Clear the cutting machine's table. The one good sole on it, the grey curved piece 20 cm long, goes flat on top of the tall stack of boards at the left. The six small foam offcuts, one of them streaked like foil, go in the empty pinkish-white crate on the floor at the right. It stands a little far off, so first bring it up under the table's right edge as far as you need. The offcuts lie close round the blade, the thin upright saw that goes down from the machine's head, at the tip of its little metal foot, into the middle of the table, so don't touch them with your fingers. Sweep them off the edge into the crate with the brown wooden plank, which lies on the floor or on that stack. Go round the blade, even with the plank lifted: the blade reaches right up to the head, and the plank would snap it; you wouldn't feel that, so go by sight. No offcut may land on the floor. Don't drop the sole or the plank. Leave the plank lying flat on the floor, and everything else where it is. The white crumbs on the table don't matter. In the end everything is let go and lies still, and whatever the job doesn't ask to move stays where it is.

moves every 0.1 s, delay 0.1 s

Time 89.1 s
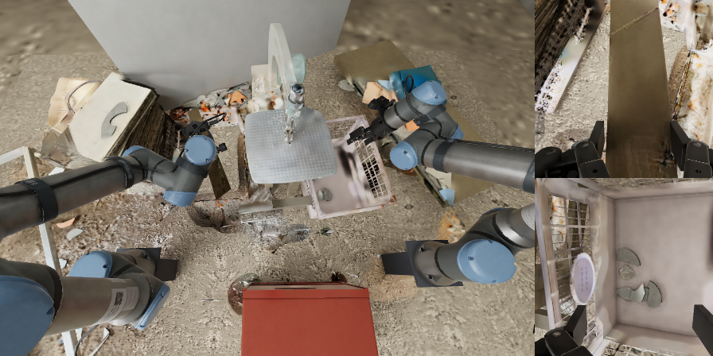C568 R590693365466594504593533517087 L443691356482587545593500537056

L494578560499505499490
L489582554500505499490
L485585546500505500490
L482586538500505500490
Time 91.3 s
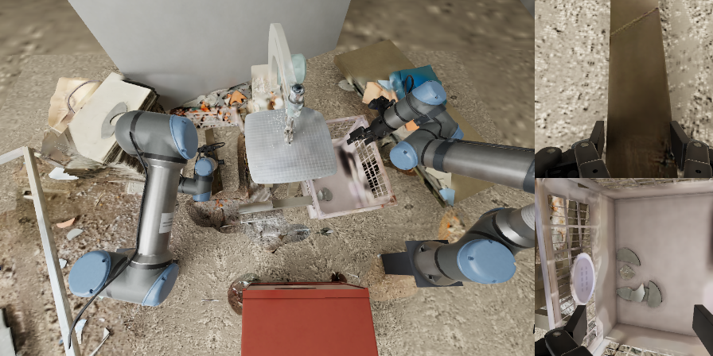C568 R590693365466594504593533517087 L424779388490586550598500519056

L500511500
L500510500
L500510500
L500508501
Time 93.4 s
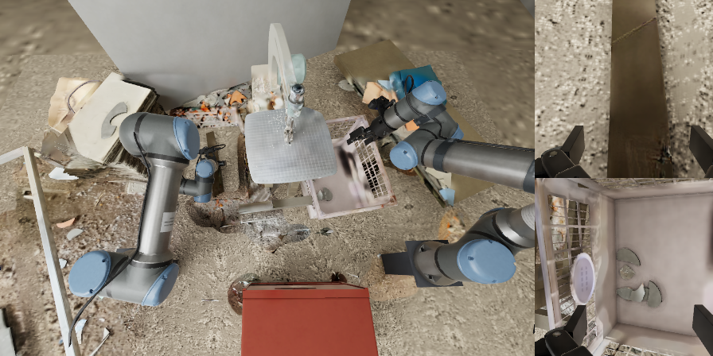C568 R590693365466594504593533517087 L424781387490586550598500519087

L500495501
hold
hold
L501490502
L501468504
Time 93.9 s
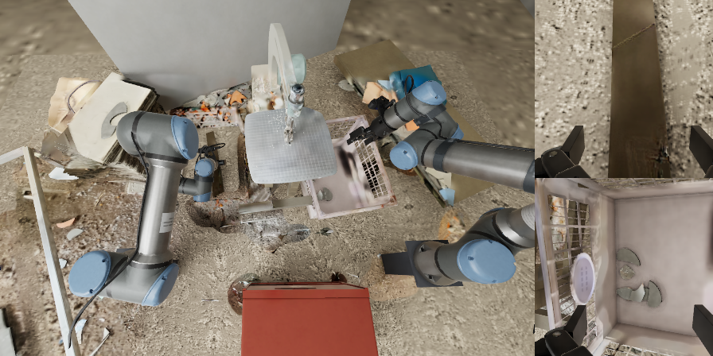C568 R590693365466594504593533517087 L424780388490586550598500519087

L501441505
L501424502
L500427498
L500448496
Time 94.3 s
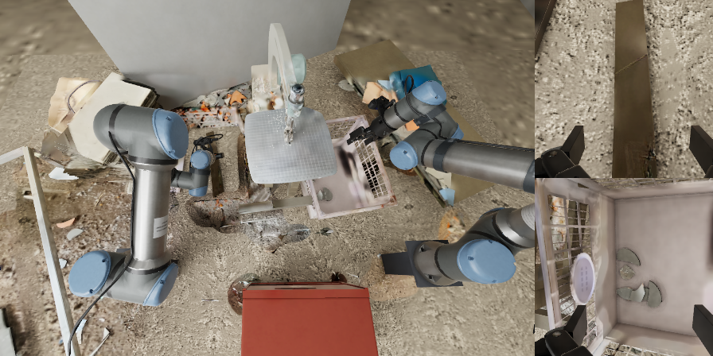C568 R590693365466594504593533517087 L425760389490586550598501519087

L500476497
L500494499
hold
hold
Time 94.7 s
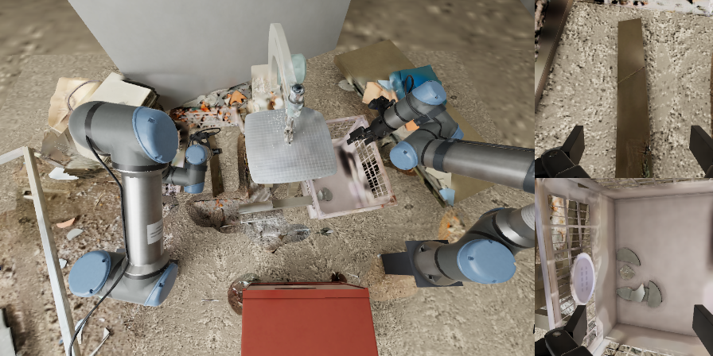C568 R590693365466594504593533517087 L424750388490586550598500519087

hold
hold
hold
hold
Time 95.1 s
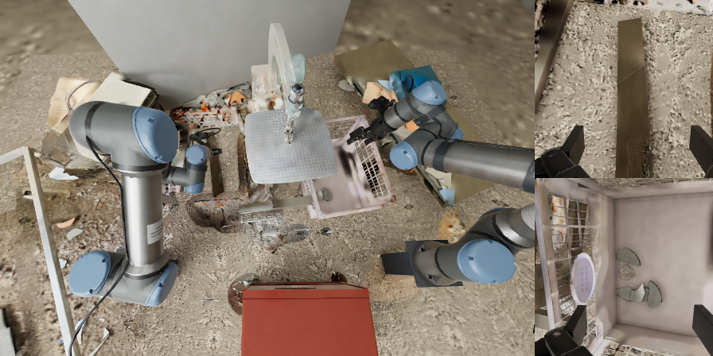C568 R590693365466594504593533517087 L424750388490586550598500519087

hold
hold
hold
hold
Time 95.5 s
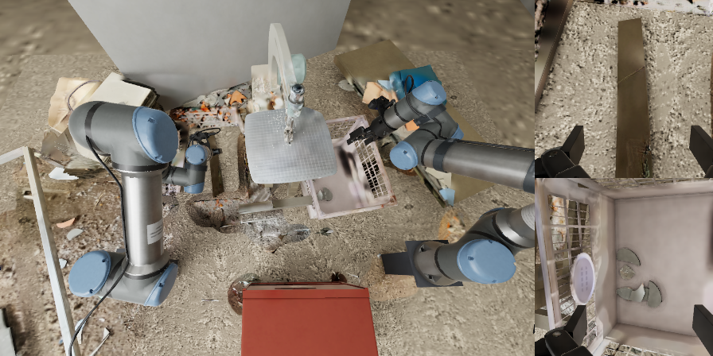C568 R590693365466594504593533517087 L424750388490586550598500519087

hold
hold
hold
hold
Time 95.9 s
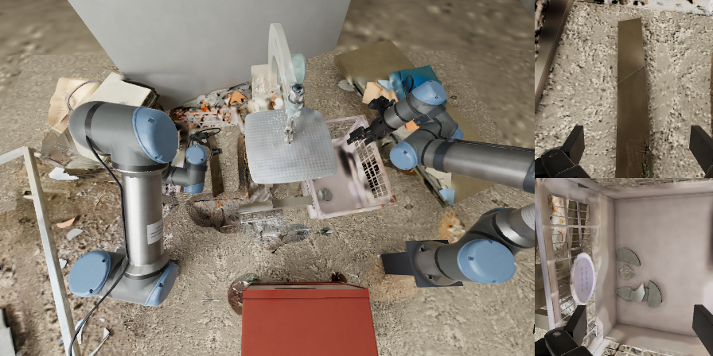C568 R590693365466594504593533517087 L424750388490586550598500519087

done
